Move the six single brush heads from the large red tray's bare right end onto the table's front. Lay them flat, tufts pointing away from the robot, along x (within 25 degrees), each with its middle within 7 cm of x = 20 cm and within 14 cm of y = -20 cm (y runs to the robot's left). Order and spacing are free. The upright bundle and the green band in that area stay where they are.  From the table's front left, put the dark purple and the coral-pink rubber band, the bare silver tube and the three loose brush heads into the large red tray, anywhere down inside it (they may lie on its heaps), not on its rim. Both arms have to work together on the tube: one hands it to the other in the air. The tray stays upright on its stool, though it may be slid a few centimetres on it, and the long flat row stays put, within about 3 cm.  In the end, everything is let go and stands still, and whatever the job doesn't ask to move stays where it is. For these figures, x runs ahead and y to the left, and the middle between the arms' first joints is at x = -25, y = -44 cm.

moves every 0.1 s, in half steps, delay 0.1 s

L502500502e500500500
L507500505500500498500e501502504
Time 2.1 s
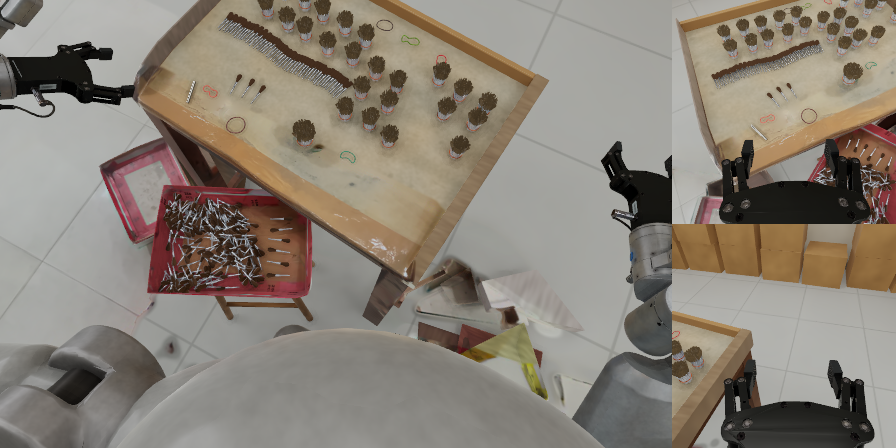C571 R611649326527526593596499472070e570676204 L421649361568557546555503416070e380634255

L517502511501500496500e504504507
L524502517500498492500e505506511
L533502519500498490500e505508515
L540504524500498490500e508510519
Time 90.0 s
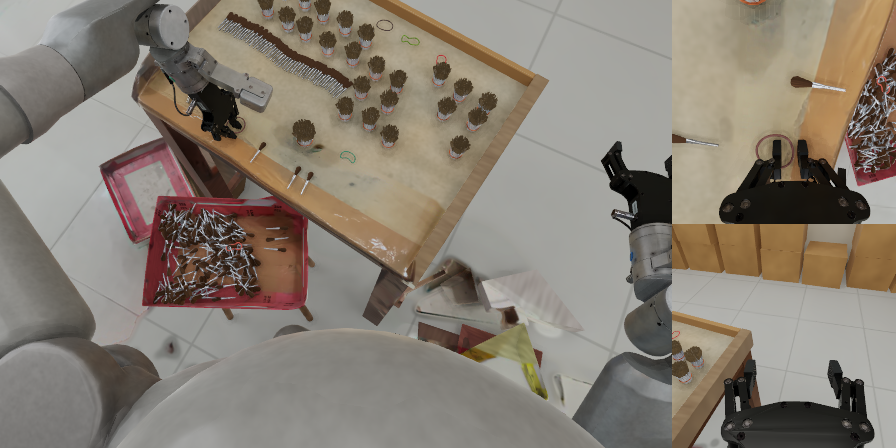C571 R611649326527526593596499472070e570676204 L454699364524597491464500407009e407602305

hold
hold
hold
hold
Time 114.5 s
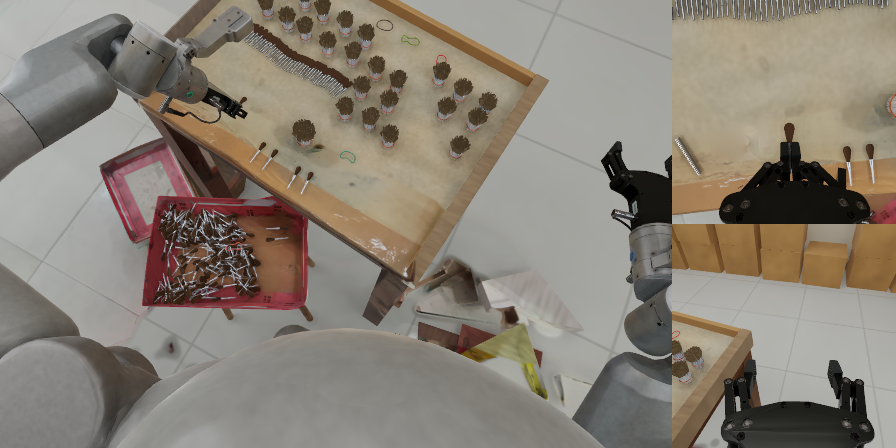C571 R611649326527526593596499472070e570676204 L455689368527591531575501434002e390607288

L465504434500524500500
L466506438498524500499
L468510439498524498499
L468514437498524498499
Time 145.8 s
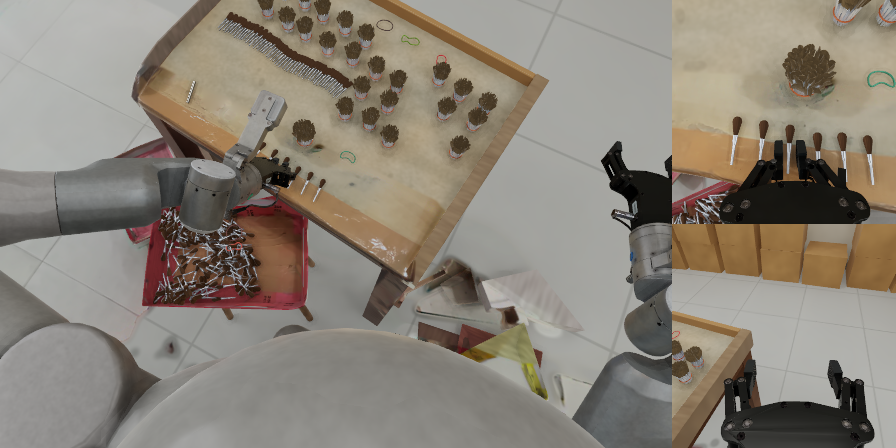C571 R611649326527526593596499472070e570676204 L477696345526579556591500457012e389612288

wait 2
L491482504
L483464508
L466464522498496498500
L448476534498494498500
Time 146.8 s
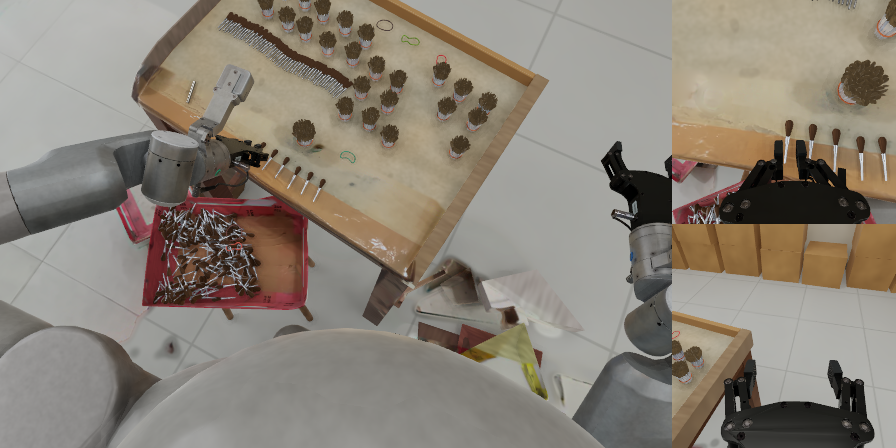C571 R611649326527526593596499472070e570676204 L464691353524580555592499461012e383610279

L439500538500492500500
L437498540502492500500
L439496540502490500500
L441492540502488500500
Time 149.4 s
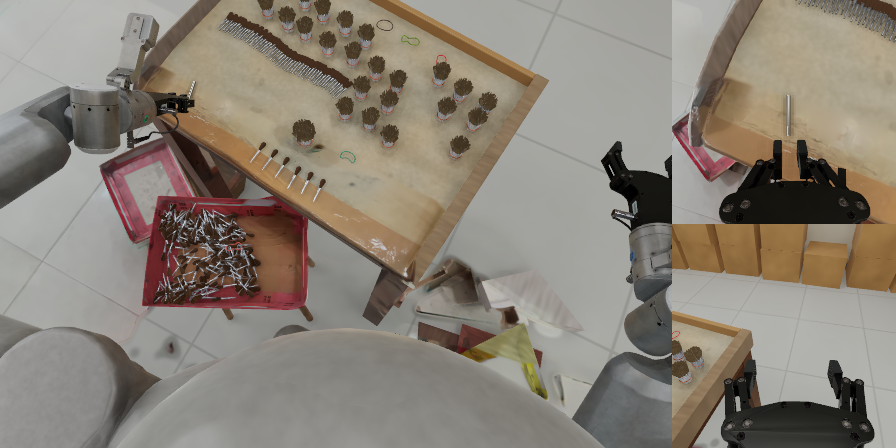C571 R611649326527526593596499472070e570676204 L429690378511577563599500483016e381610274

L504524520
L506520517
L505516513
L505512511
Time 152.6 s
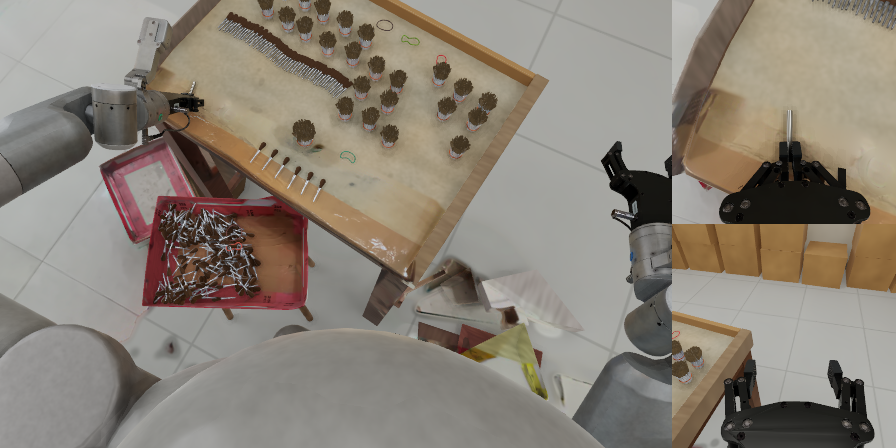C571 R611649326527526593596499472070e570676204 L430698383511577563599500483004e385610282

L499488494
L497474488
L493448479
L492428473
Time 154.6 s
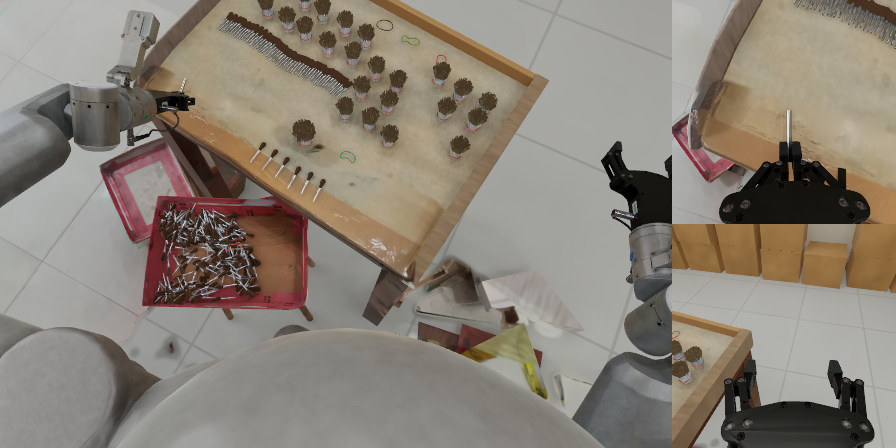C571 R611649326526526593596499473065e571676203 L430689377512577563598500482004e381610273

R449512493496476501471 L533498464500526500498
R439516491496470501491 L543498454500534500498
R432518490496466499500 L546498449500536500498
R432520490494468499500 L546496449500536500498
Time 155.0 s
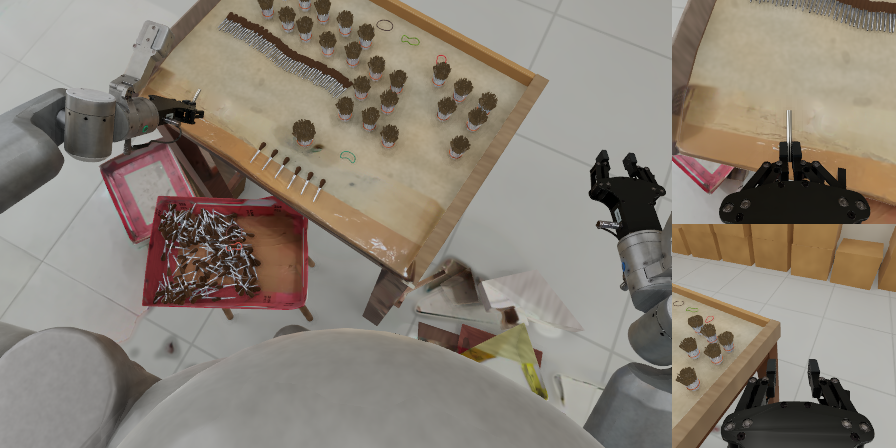C571 R601651325509528596600499491031e575675199 L437688370525576560593500462004e379609269

R432520490494468499500 L549496450500536498498
R430518491494466499500 L549496452500538498498
R434518490493468497500 L549496452500538500498
R434516490495468497500 L551496454500536500498
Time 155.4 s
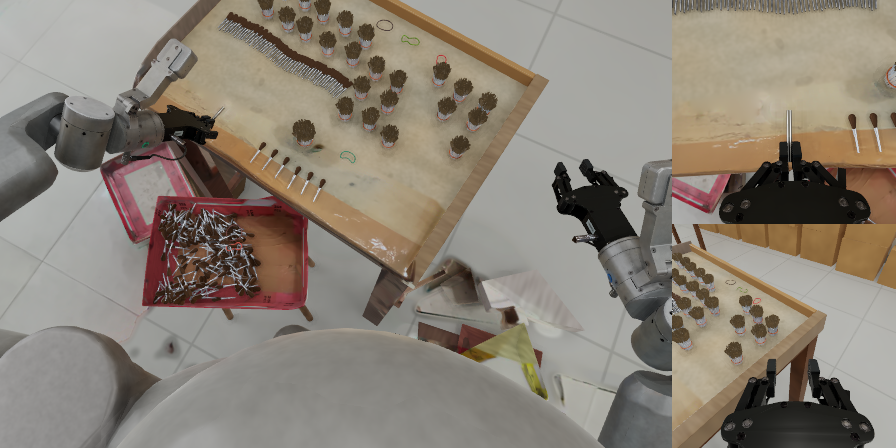C571 R586655323486532594599499515031e581672194 L447686361540576551579500438004e378609266

R433516492496466499500 L553496454500536500498
R435518492496466499500 L556494455500538500498
R435516492495468497500 L558492457500538498498
R432516490495468497500 L558492457500538498498
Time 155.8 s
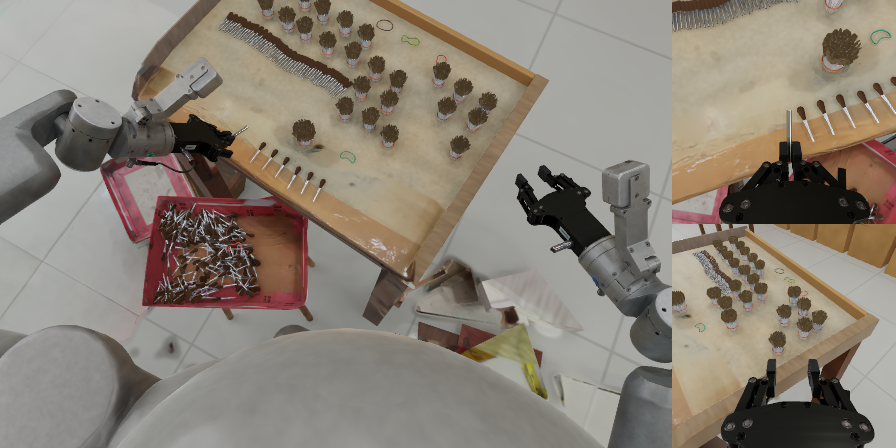C571 R571659321463536586592499540031e588668194 L459685351554575537557500418004e378609266

R432514490495466497500 L558494457500538498498
R435514492495466497500 L560492458500538498498
R437514493497468497500 L563492460500538500498
R435514492497468497500 L561492462500538500498
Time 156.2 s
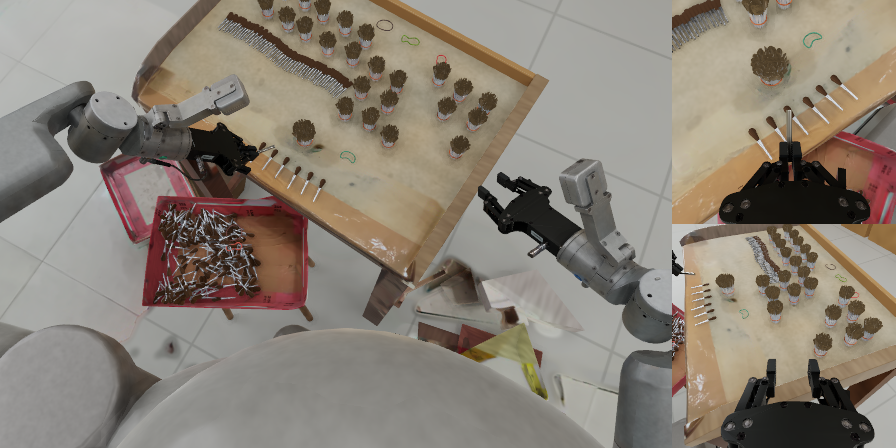C571 R558662319446539575581499559031e592666197 L469684343562575523535500406004e379609270

R434514490497468497500 L563490462500538498498
R437514491497468495500 L563488462502538498498
R437514493497466495500e518480543 L566488463502538498498
R433512494497466497500 L568488463500538498498
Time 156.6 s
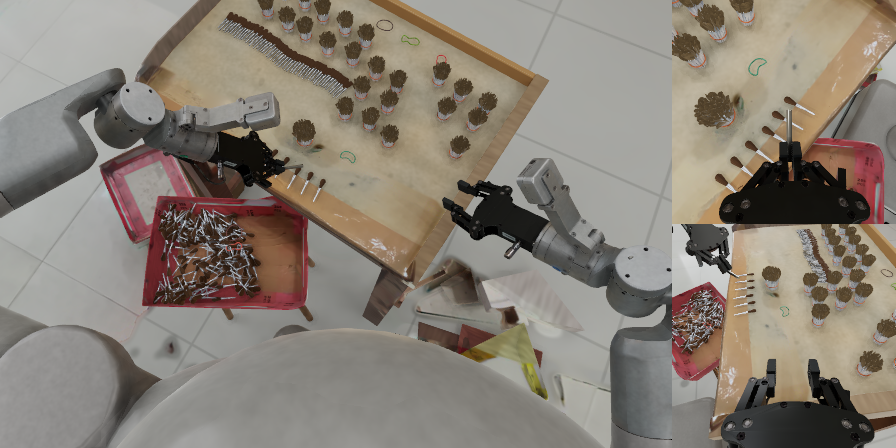C571 R545665317431542559565499576031e595663203 L481682335567574505509500400004e383610278

R461506498500480498500 L542492478500522500498
R457508499499482496500 L541492481502522500498
R442516496497476497500 L549492473500528498498
R448512497500480498500 L546490476500524498498
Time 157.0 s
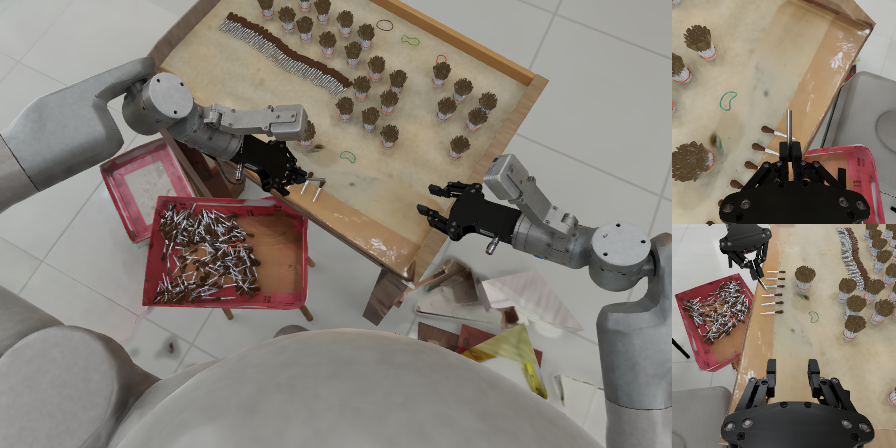C571 R535667316423544546551500586031e596660210 L491680329567574492489500401004e387610285

R460512505500486498500 L535492482500518500498
R460514505500488498500e502486528 L531494485500516500498
R460512505500490498500e504486526 L530494485500516498498
R472512504500492498500 L524496489500512498498
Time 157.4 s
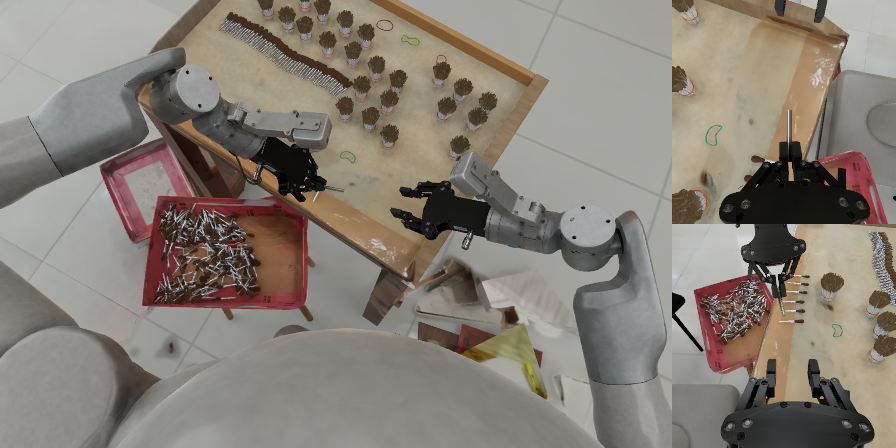C571 R525670316419545537542500591031e595659216 L498678325565574483476499403004e392610292

R476508503500494498500 L521496491502510500498
R480506502500494498500 L517496492502508500498
R486504501 L511496494500506500498
R488504503 L509498494500506500498
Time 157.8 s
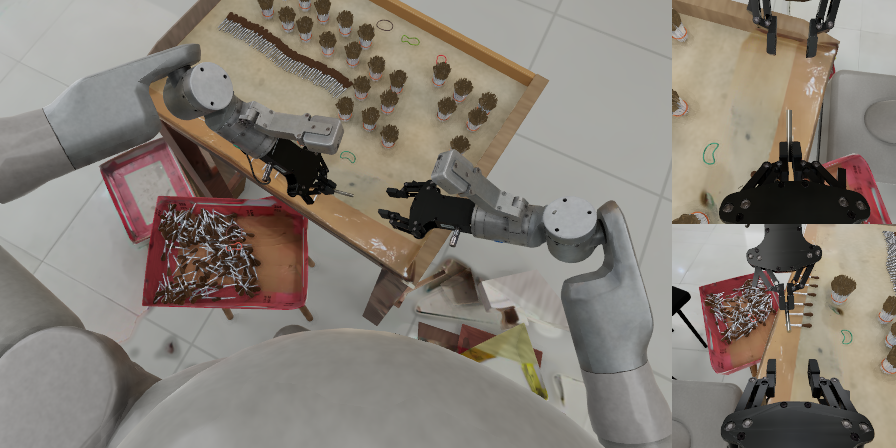C571 R521672316418546534538500593031e595658219 L501678324565573479469500405004e394610294

R489504505e508490507 L509498496
R489506505e508490508 L509498496500504500498
R493506504500498500500 L509498496500504500498
R490506502 L511498495500506500498
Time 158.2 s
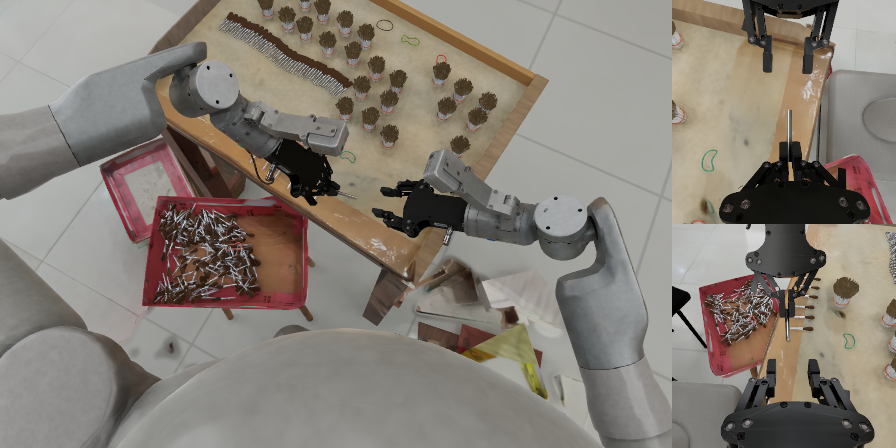C571 R519673317418546533538500593031e595657221 L503677323564574477467500406004e396610296

R492502502 L507500496
R496500501 L504500499
hold
hold
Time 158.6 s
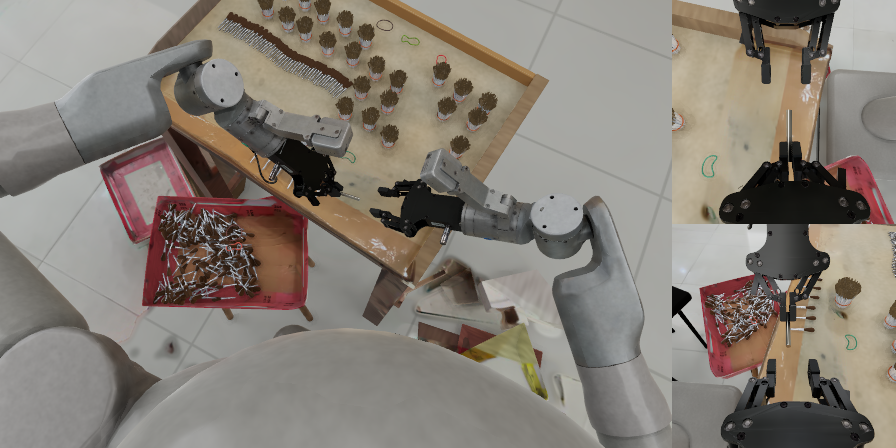C571 R518673317418546533537500593031e594658221 L504677322563574476465500406004e397610297

hold
R483508506
R470512511
R467514509
R475512506
R480510504
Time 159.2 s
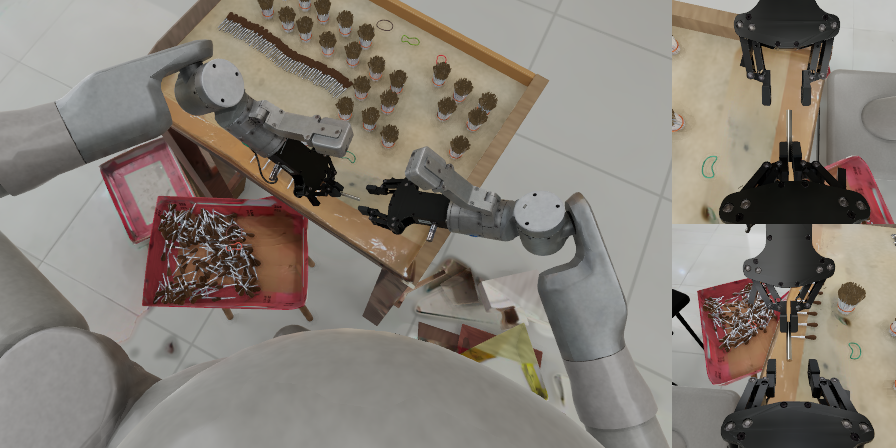C571 R513675319417546533537500593031e592659224 L504677322563573476464500407004e397610297

R482510504
R488508503
R488508503
R488508503
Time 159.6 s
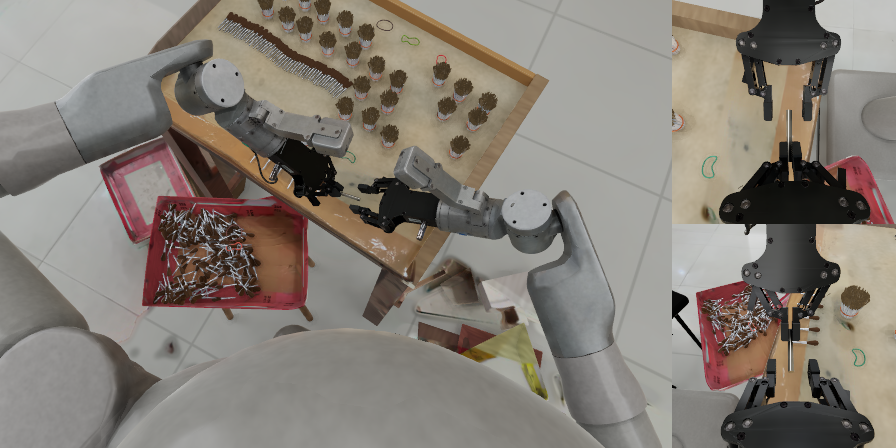C571 R510676320417546533537500593031e590659225 L504677322563573476464500407004e397610297

R486508503500498498500
R488508503
R494504501
hold
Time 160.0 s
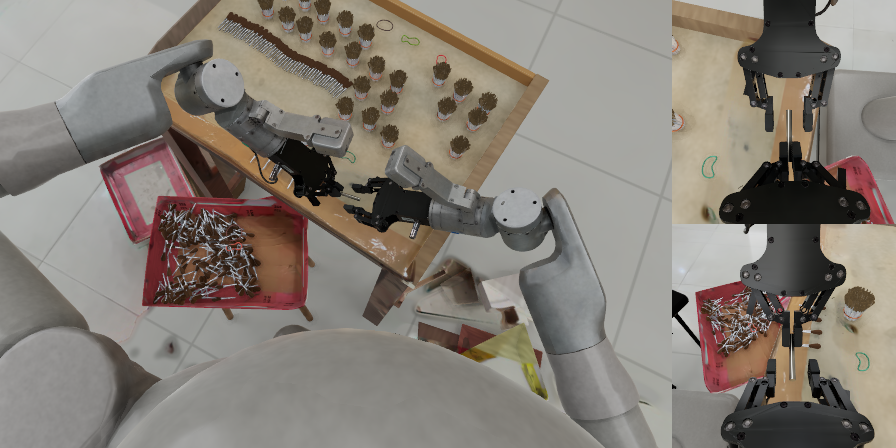C571 R508678321417546532536500593031e589659226 L504677322563573476464500407004e397610297

hold
hold
R502502502502500500470
R502500502502500500470
R502502500500502500480
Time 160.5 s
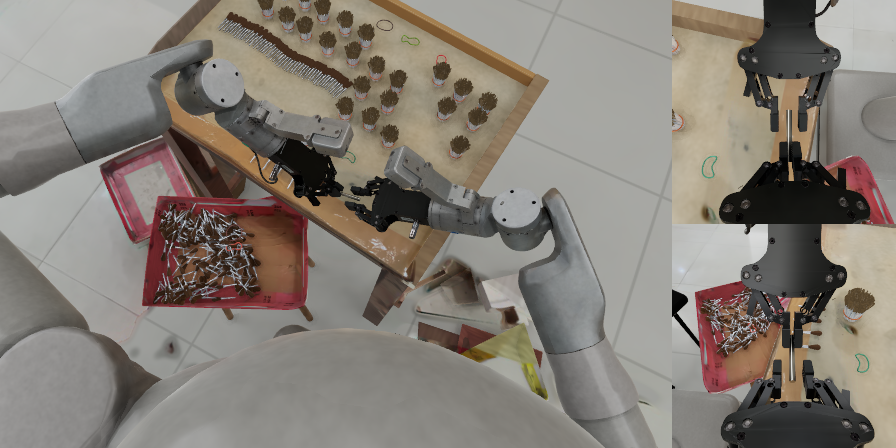C571 R508677321417546532536499593004e589660226 L504677322563573476464500407004e397610297

hold
hold
hold
hold
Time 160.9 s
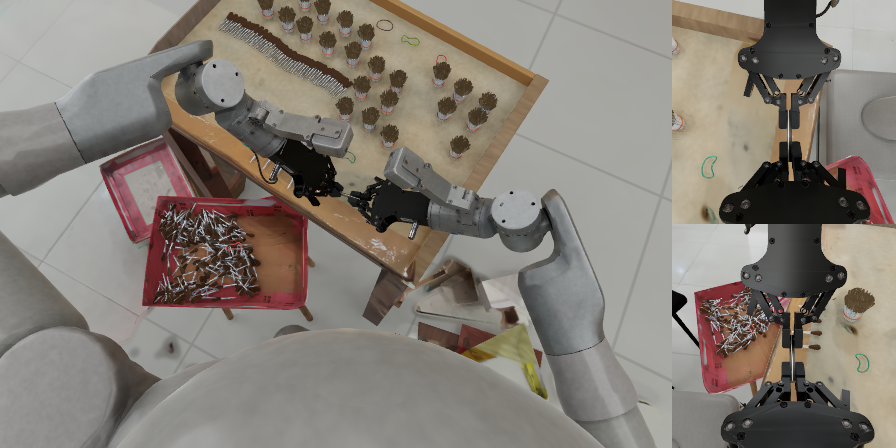C571 R508678321417546533536499593004e589660226 L504677322563574476464500407004e397610297

L500500500500500500528
L500500500500500500528
L500500500500500500521
L500500500500500500505
hold
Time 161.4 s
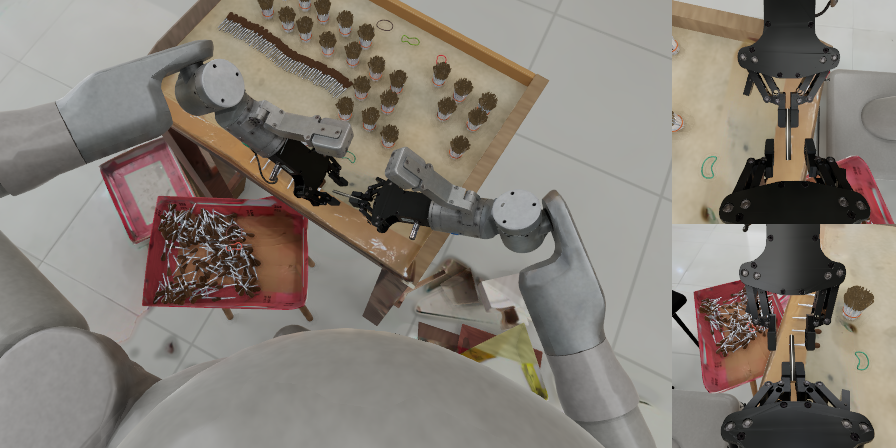C571 R508678321418546533537499593004e589660225 L504677322563574476464500407029e397610297

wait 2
L481490506
L464482514
R500504490500500498496 L448474526
R502510479501500496496 L440470527
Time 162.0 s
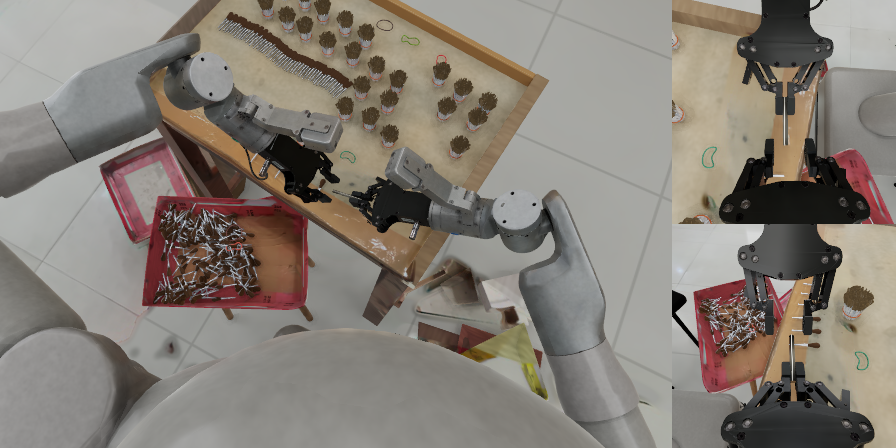C571 R508678320418546533537499593004e589660225 L499675323563573475464499407030e395610295

R505516474501500494496 L442468527
R483528469502502489496 L442468527
R459536464503504485496 L440468527
R446536459501502485496 L443470529
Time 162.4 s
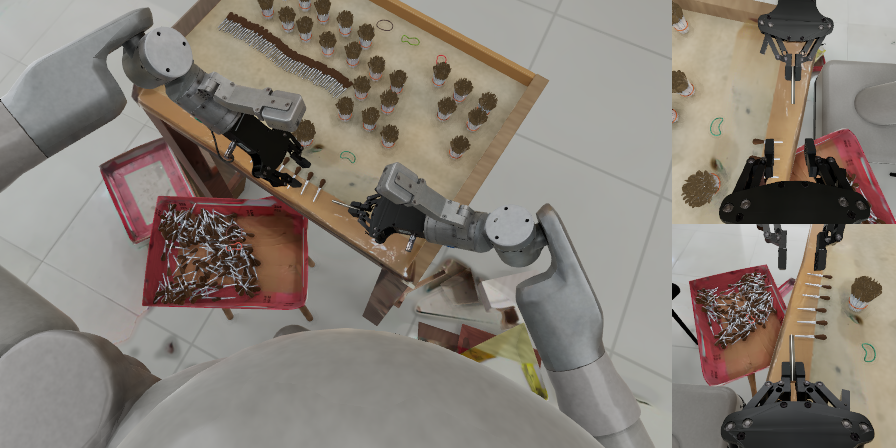C571 R507682316422551536539495592004e590661222 L487669328563573475464499407030e390609290

R444536461503500485496 L452474523
R443540463505500485496 L459478519
R443540465503500487496 L465480516
R444542469503498487496 L472484514
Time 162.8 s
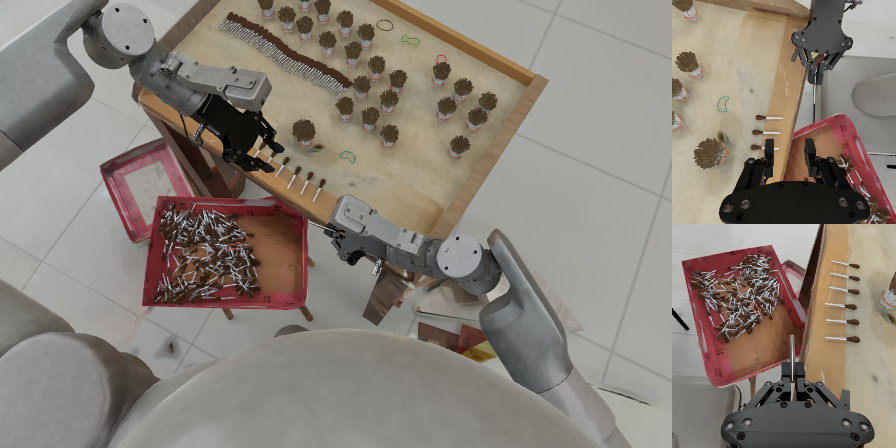C571 R497689310429559539540488591004e586664220 L478664332563573475464499407030e388608286

R445546473505498485496 L478488511
R447546475505498487496 L482490510
R451552480506498489496 L491494506
R454562488505498487496 L497498503
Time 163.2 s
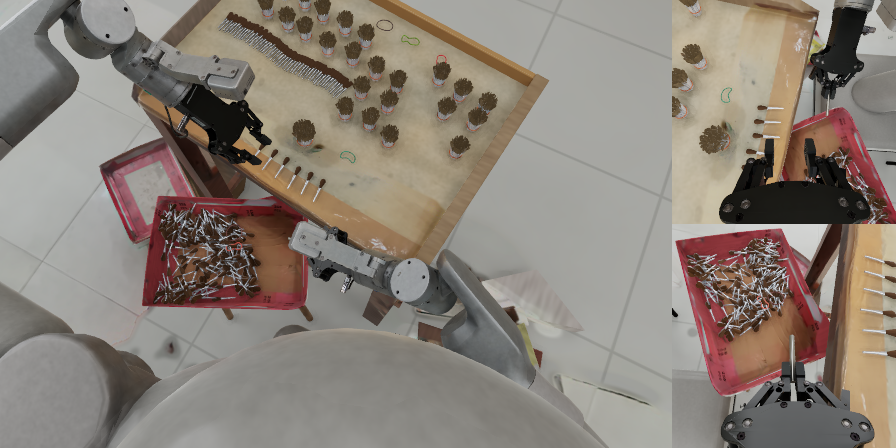C571 R487698306435564542538480590004e581667220 L474662334563573475464500407030e387608285

R459562491506498489496
R462560496506496490496
R466566501504496491496
R468564505504498491496
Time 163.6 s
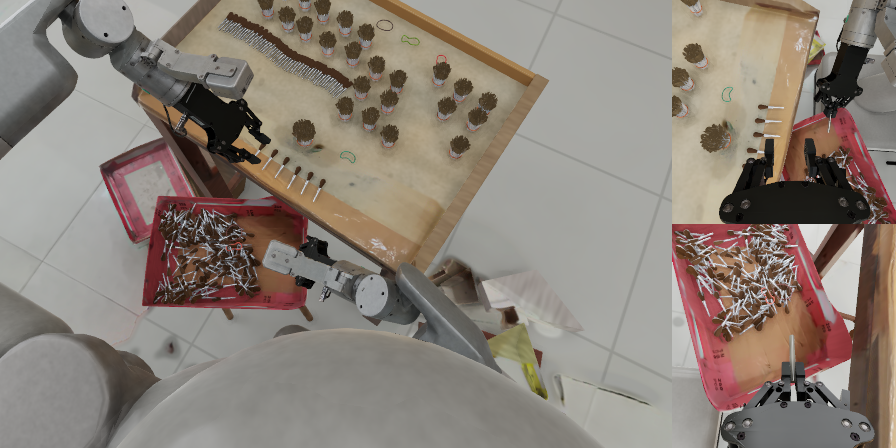C571 R480710306440567545535472589004e575670221 L473662334563573476464500407030e387608285

R471566506505498493496
R473568506505496493496
R477568505505498493496
R480560502503498495496
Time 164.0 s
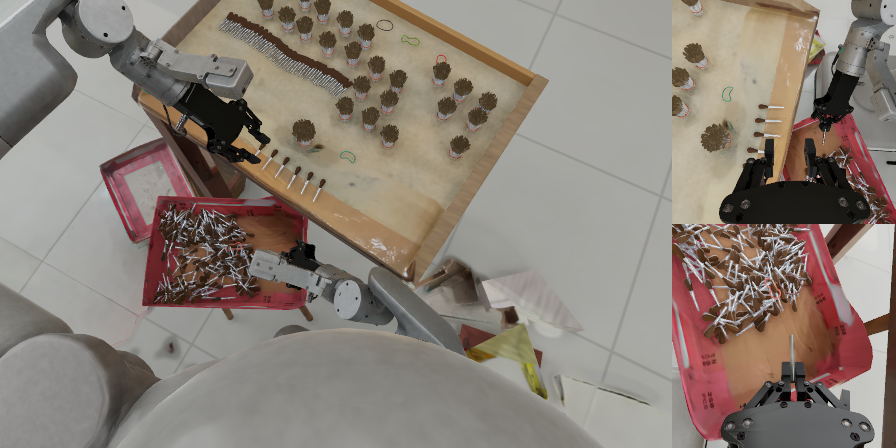C571 R475723308444568547533467588004e569671222 L473662334563573476464500407030e387608285

R484552500
R490544500502498498496
R492536500
R493530497
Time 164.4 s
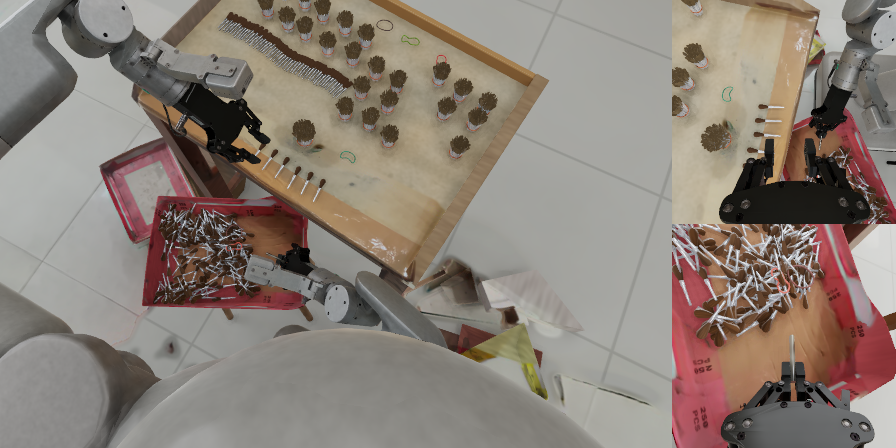C571 R473733309445568548532464588004e564672223 L473662334563574476464500407030e387608285

R494522499502498498496
R494516499
R493512497
R498512498
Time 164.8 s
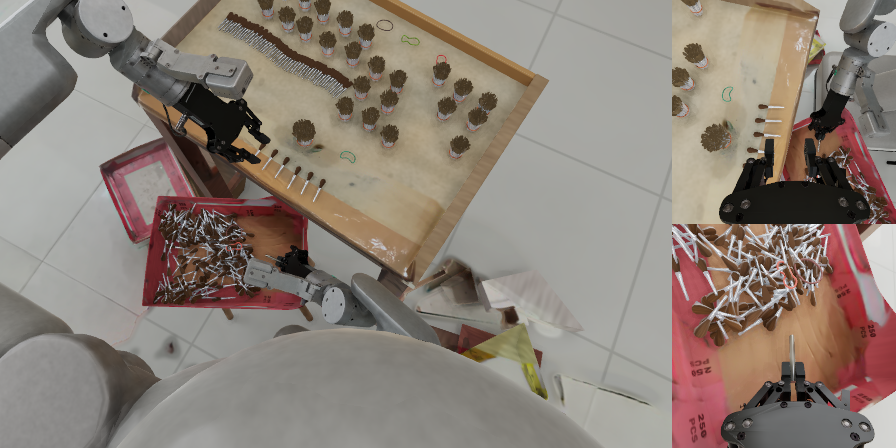C571 R472737309445569548531463588004e562672223 L473662334563574476464500407030e387608285

R497514497
R498514498
R495512497e500496510
R498510498e502496510
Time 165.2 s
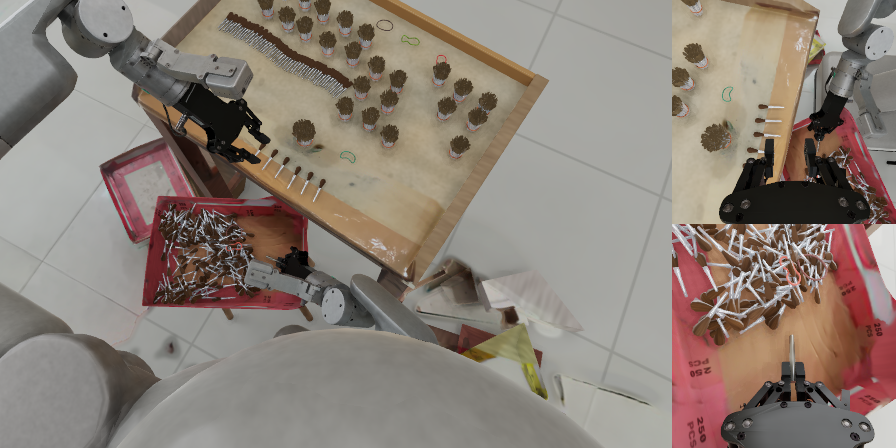C571 R472739309445569548531464588004e561672223 L473662334563574476464500407030e387608285

hold
hold
hold
hold
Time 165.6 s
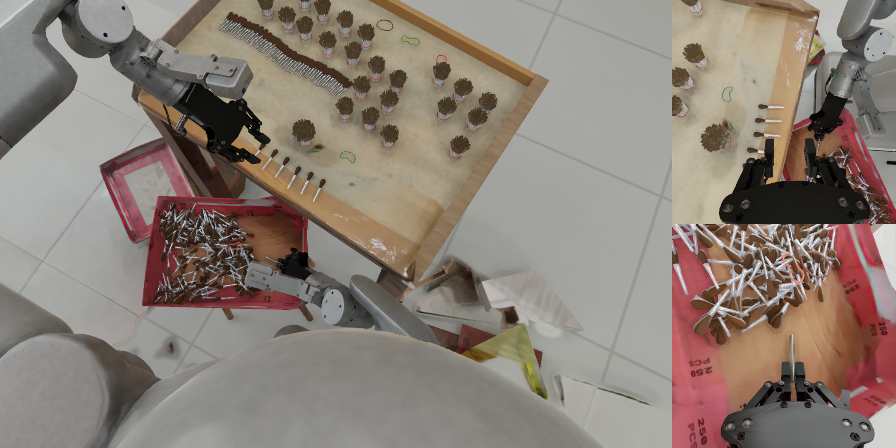C571 R472740309445569548531463588004e562672224 L473662334563574476464500407030e387608285

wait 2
R500498498500500500523
R500500500500500500523
R500500500500500500518
hold
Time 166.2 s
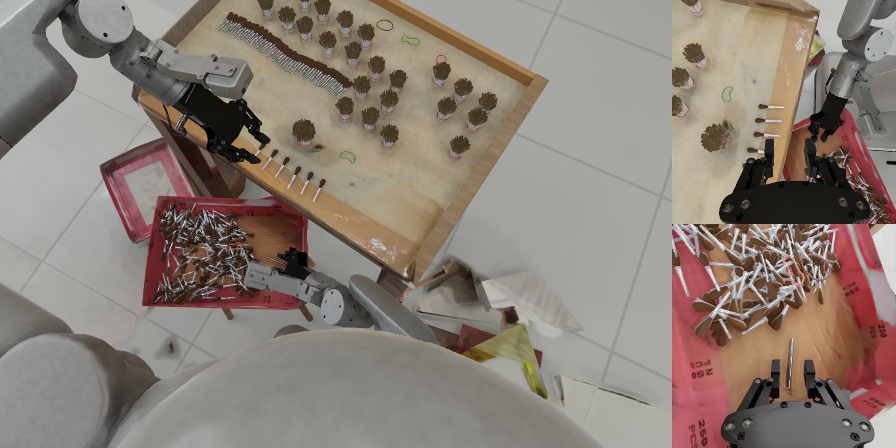C571 R472740309445569548530463588026e562672224 L473662334563574476464500407030e387608285

hold
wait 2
R502478500
R503456497
R523430493
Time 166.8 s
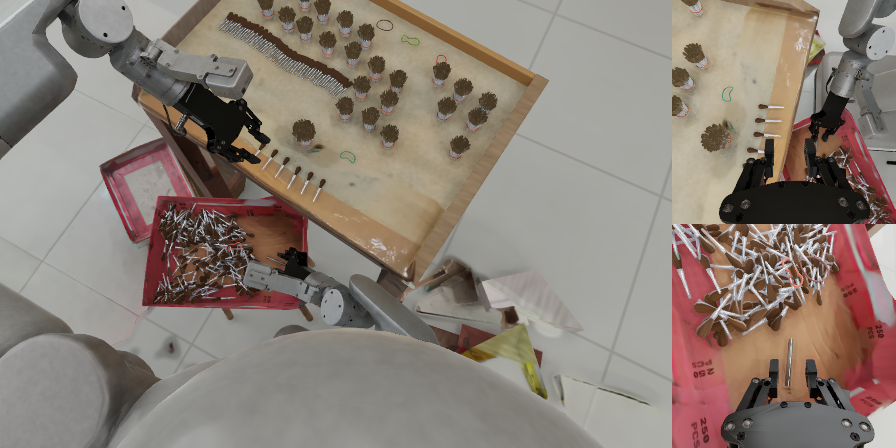C571 R471737308445569547530463588026e563672224 L473662334563574476464500407030e387608285

R542414487
R556412477
R559416469
R566422465
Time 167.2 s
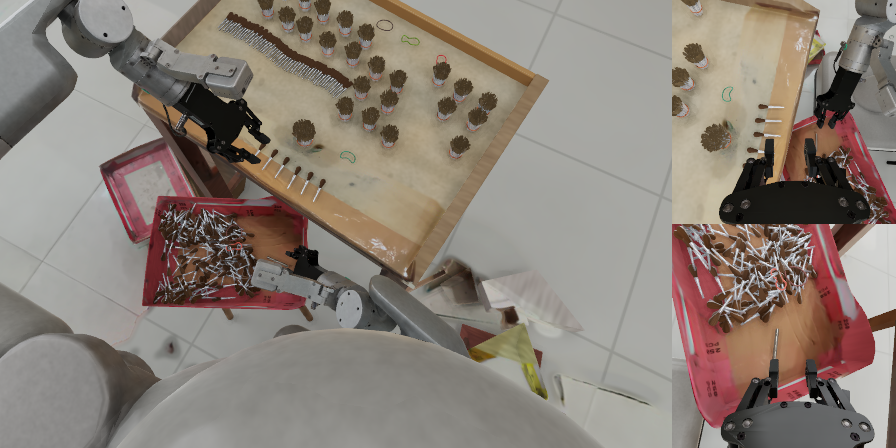C571 R479721304445569547530464588026e574670221 L473662334563574476464500407030e387608285

R569424469
R556448484
R540470495
R520488500
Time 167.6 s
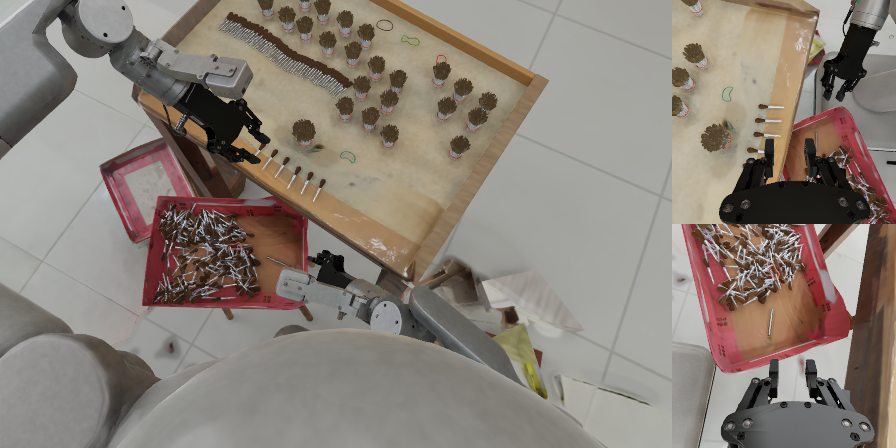C571 R490709299445568547530463588026e585666216 L473662334563574476464500407030e387608285

R511496502
hold
hold
hold
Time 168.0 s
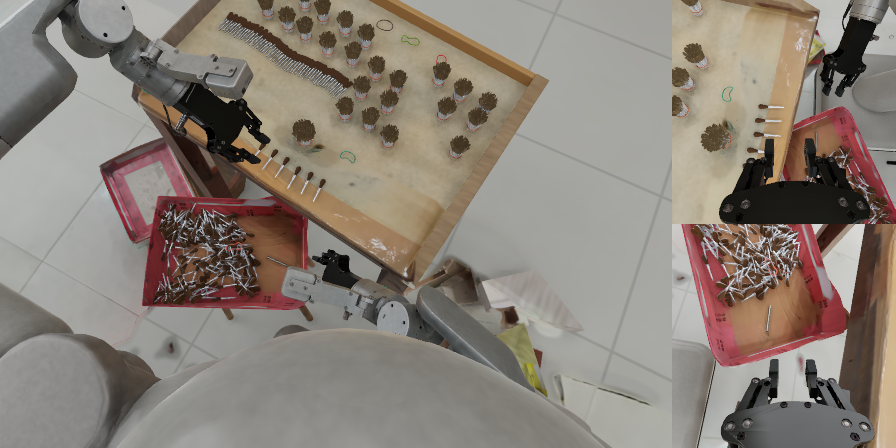C571 R491708299445568548530463588026e587665216 L473662334563574476464500407030e387608285

hold
hold
hold
hold
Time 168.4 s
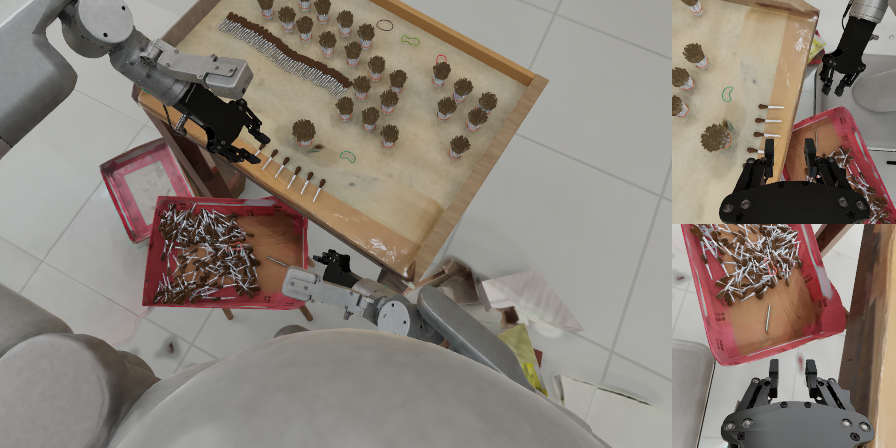C571 R492708299445569548530463588026e587665216 L473662334563574476464500407030e387608285

hold
hold
hold
hold
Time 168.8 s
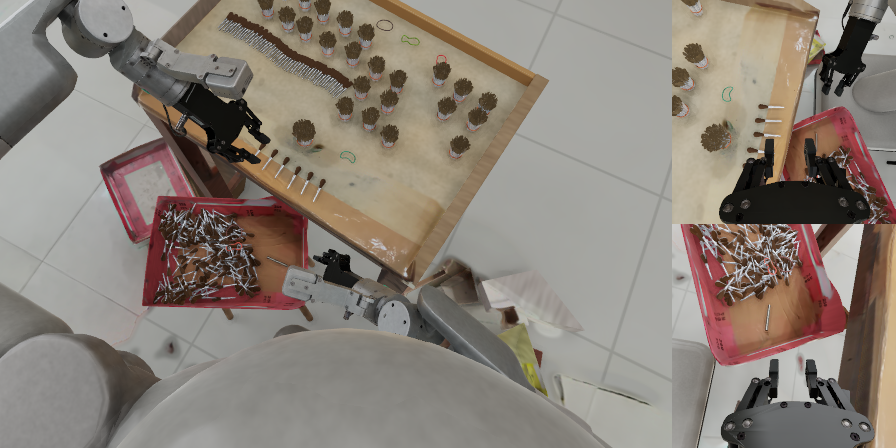C571 R492708299445569548530463588026e587665216 L473662334563574476464500407030e387608285

hold
hold
hold
hold
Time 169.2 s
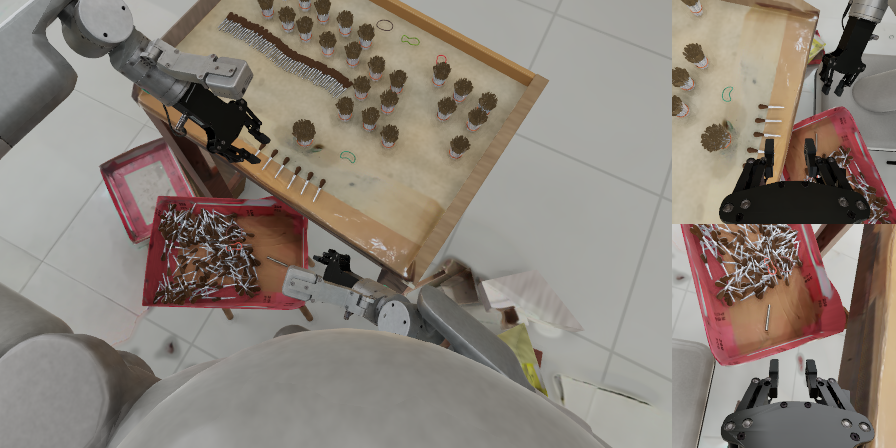C571 R492708299445569548530463588026e587665216 L473662334563574476464500407030e387608285

done
